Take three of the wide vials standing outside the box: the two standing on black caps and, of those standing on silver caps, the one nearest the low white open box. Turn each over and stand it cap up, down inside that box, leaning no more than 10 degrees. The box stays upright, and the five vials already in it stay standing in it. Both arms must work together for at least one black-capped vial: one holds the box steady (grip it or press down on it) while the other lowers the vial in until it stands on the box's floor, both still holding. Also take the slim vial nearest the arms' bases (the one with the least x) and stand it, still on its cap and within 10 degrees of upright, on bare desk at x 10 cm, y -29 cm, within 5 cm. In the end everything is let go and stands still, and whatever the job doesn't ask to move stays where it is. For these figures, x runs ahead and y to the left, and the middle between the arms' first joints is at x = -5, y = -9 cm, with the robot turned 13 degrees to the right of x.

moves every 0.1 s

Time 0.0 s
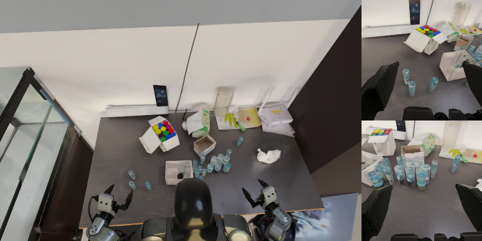C555 R578725319457529586590501544082e571726245 L438707310533524591594494468082e442726254

R490504503498497498460
R480507506496494496460
R471509508495491495471
R469510509495491494490
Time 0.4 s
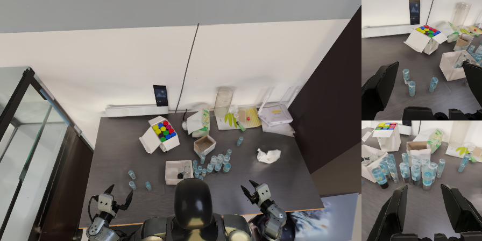C555 R571727321453534581587499550041e572725246 L438707310533524591594494468082e442726254

R469510508495491494500
R470510508494491494500
R470510508494491495500
R470511508494491495500
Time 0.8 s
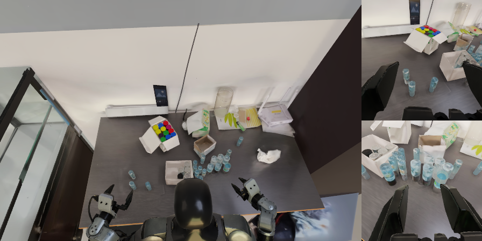C555 R561730324448542574581497559040e575725250 L438707310533524591594494468082e442726254

R470512507494491495500e516494513
R470512507494491495500e517493516
R468511506494491496500
R467510506494491497500
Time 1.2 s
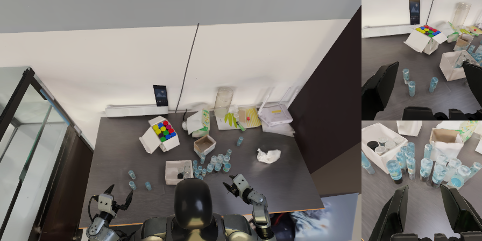C555 R552734327444551566574495567040e580724256 L438707310533524591594493468082e442726254

R468512505493491496500
R469513505493491495500
R469514504492491495500e509497536
R469514503492491495500e507496538
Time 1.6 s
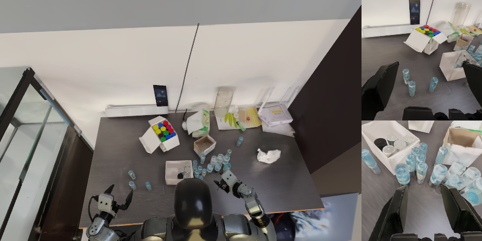C555 R542737331442558557567494574040e583724269 L438707310533524591594493468082e442726254

R469515502492490496500
R470515503492491496500
R474515503492492495500
R478513502492493495500
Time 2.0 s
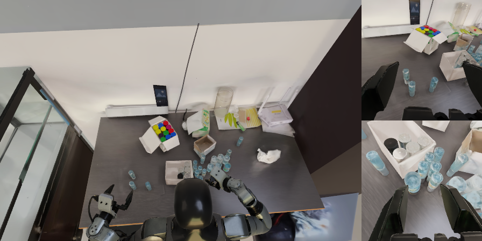C555 R531740333439564547558496581040e582724282 L438707310533524591594493468082e442726254

R483512501493494496500e497493525
R489508500496496497500e502491514
R490506499497497498500
R488503501498497499500
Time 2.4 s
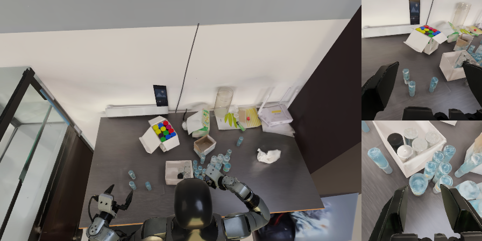C555 R527743333440569541555498584040e581722288 L438707310533524591594493468082e442726254

R490502502498497499500
R492503502498497499500e502490511
R493502502498497499500e504488510
R491500501499497500500
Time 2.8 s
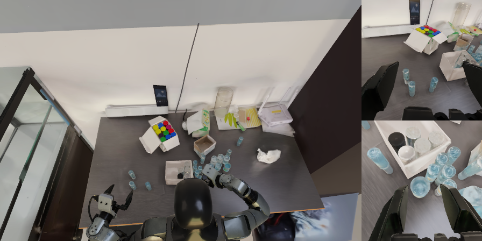C555 R525744334440571537552499585040e581720292 L438707310533524591594493468082e442726254

R489500501499497500500
R493500502
R496499502e501493506
R499499501e503493503
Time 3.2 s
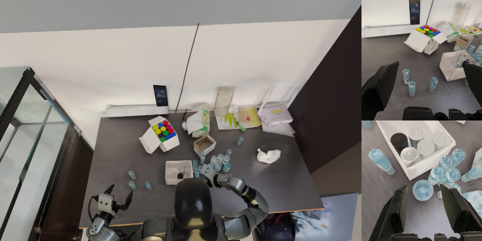C555 R523745334441572536551499586040e580719294 L438707310533524591594493468082e442726254

R497497501
R497496501
R499497502
R499497501
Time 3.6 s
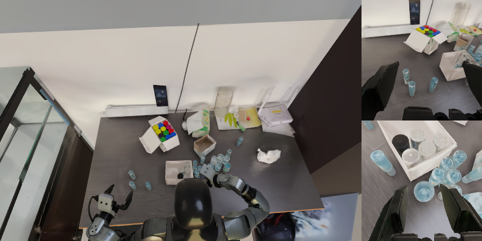C555 R523745334440572535550499587040e581719294 L438707310533524591594493468082e442726254

R500498501
hold
hold
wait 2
R499504501 L504501502500502499500
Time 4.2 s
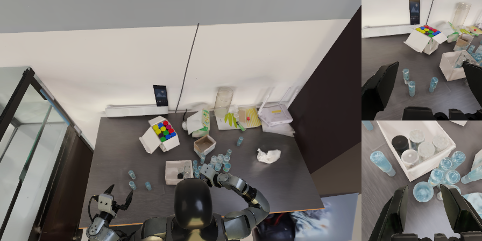C555 R523745334440571536550499586040e581718294 L438707310533524591594493468082e442726254

R498509501 L508501504500505499500
R499514501 L511502506500507498500
R501516503 L512503506500507498500
R501515502 L512503506500507499468e501499497
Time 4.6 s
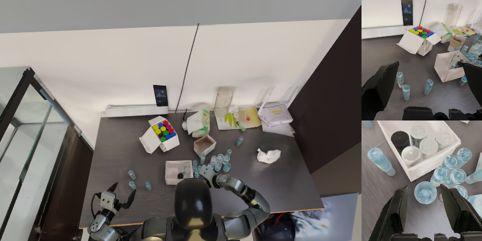C555 R522748334439571535550500587040e581719293 L441707312540523589592491461082e442727255

R501515502 L512503506500507499468e501498494
R501515502 L513502506500508498481
R501515502 L512501506501508498500
R501515501 L511501506501508498500
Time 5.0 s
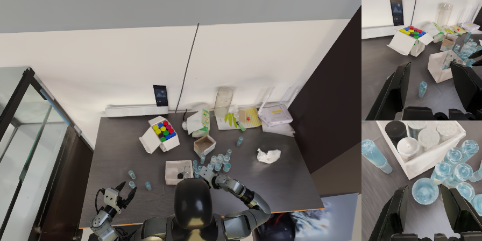C555 R522753335439571535550500586040e581720291 L446708314549522585587489453050e442727254

R501514501 L511501506501507499500
R500509500 L512502506500507499500e499497497
R500505500 L512502506500507499500e499496495
R500502500500501500480 L513501506500508498500
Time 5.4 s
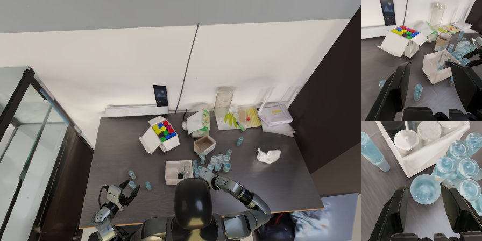C555 R522756335440571536550499586036e581721290 L450709316555521581583487446050e442726254

R500502500500501500480 L513500506502508498500
R500502500500500499489 L512501506501508499500
R501502500500500499489 L511502506501507499500
R501502500500500499489 L511502506500507499500
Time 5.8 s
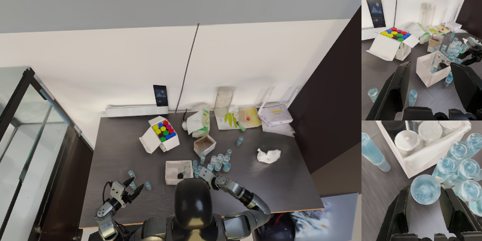C555 R522756335439571536550500587031e581721290 L453710318562519576578486439050e442727256

L511502506500507499500e498498501
R501496499 L511502506500507499500e498498502
R501490498 L513500506502508498500
R501485497 L512500506501507498500
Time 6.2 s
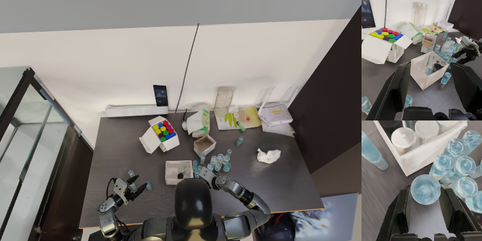C555 R523755335441573536551499586031e581721291 L458711321569518570572484433050e441727257

R497480497 L512501506501507499500
R497479498 L511501505501507499500
R497480498 L511501505501507499500
R497480498 L511501506501507499500
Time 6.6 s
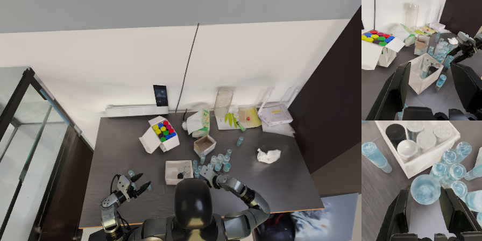C555 R523750334442573536551498586031e581720292 L461711323575515565566483427050e441727260

R497481498 L511502506501507499500
R497481498 L511502506501507499500
R498481498e504486508 L510502506501507500500
R498480498e506483508 L511502506501507500500
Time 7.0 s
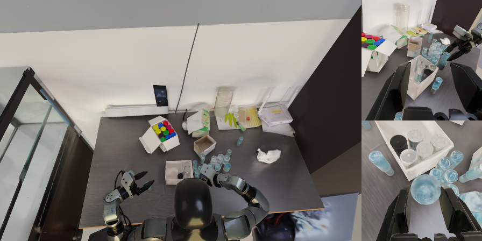C555 R524743335442573537551497586031e581718296 L466712325581513557558481421050e440728263

R497481497 L511502506501507500500
R495482496498499503490 L511501506501507499500
R498482498 L510501507501507499500
R498482499499500503490e508480503 L510502507501506499500
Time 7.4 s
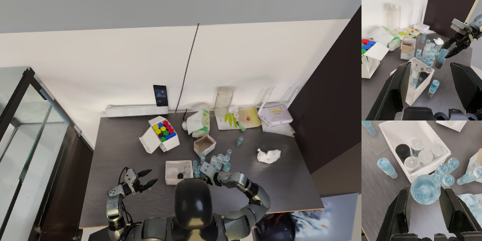C555 R523738334441572536551498586031e581714298 L469713327586511550551480416050e440728266

R498483498499500504490e510478500 L510502506501506500500
R497484499498501507490 L511501506501507500500
R492483499498500511490 L511501506501507499500
R495483502498502513490 L511502506501507499500
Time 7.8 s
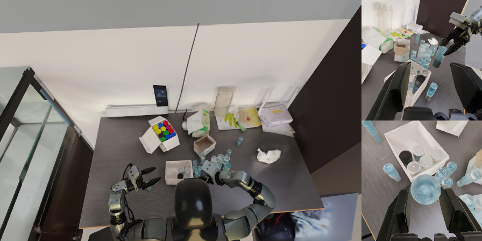C555 R523733334437569536551503586031e584709297 L474714329590509542543479412050e440728270

R495484503499502515490 L510502506501507499500
R496484504499503518490 L510501506501507499500
R496484507500504519490 L510501506502506500500
R495484509500504522490 L511501506502506500500
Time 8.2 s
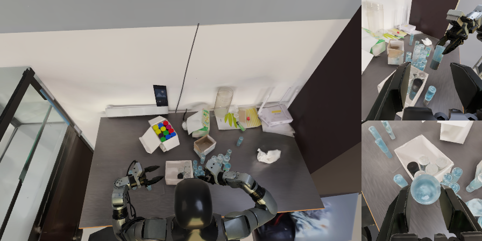C555 R521731333425557535552518583031e586713292 L478715331594507535535478409050e441728274

R495484509499504523490 L511501506502507500500
R496484509499505524490 L511501506502507499500
R496484509500505524490 L511501506501507499500
R496485509500505524490 L511500506502507499500
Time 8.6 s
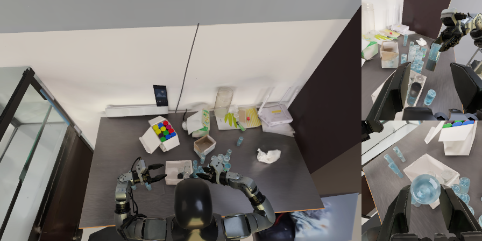C555 R519728335415536537550536579031e584720285 L481716334596505526527478406050e441728278

R497485508500505524490 L511500506502507499500
R497486507499505524490 L511501506502507499500
R497486507499505524490 L511501506502507499500
R497486507499504524490 L511500506502507499500
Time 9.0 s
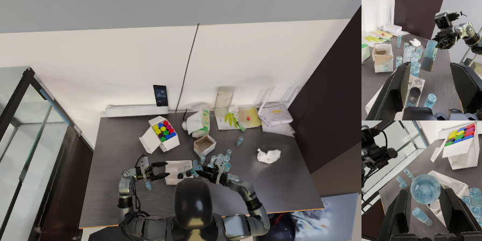C555 R518725337410512542542552574031e580727280 L485717336598503518518478404050e442728282

R497488505499504523490 L511500506502507499500e500495511
R498491503499502515490 L507499504502504499500e498494506
R498491502500502514490 L506499503502504499500
R498491502499502515490 L508495503502505498500
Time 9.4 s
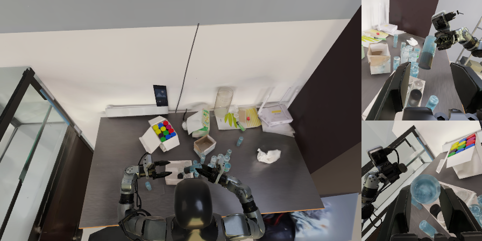C555 R517723339411496546534561571031e576731277 L488718337599502513513478403050e443727285

R497491502499502516490 L508495504502505498500
R498492501499501514490 L507497503502505499500
R497492501500501514490 L506498503503504499500
R497492500499501514490 L506497504503504499500
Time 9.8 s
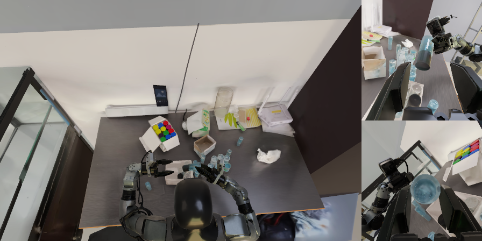C555 R517722340414484549527567569031e572734275 L490718338600500508507477403050e444727288

R497493500500501512490 L506497504503503499500e499494506
R498493500500501511490 L505496503503503500500e497493506
R498493500500501511490 L505495502503503499500
R498493499500501510490 L506493502503503498500
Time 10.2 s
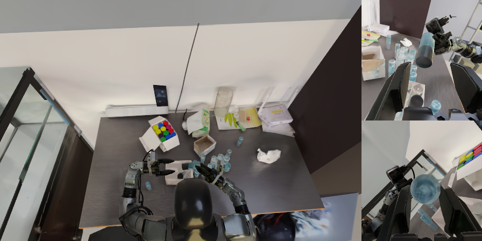C555 R516721340418474551520571567031e569736274 L492719339600501505505477403050e443726290

R497493499500501510490 L505494502503503498500
R497493499500500510490 L505494502503503499500
R498493499500500509490 L504495502503503499500
R498494499500500509490 L504495503503503499500
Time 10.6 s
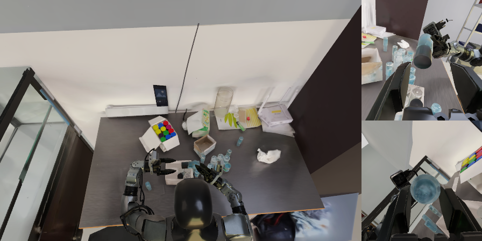C555 R516720341422467554514574566031e566737273 L493719340600498501501477403050e444726291

R497492498500500510490 L504495503503503499500e498493506
R497492499500500511490 L504495503503503500500e497492506
R498492498500500511490 L505495502503503499500
R498492498499500511490 L506493502503503498500
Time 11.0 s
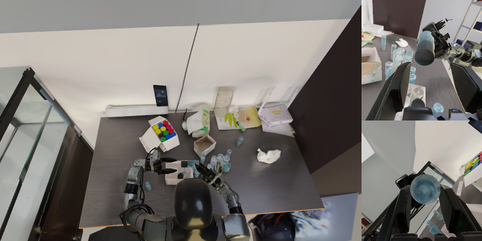C555 R516720342427461556509576564031e563738272 L495720341600499499498477403050e444724293

R498492498500500510490 L504493502503502498500
R498492498501499507490 L503493502503502499500
R498494497501499504490 L502493501503501499500
R498494497501498503490 L501493501503501499500
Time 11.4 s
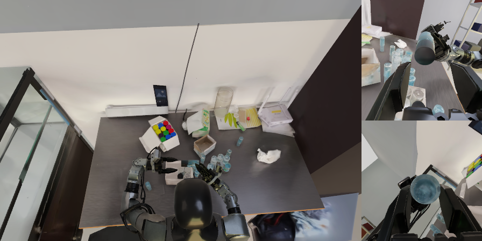C555 R516719342429458557506577564031e561739272 L495720341600498497497477403050e445724294

R498494497501498503490 L501493501503501499500
R498493497501499503490 L501493501503500499500
R498495497 L501495501
R499495498 L500496500
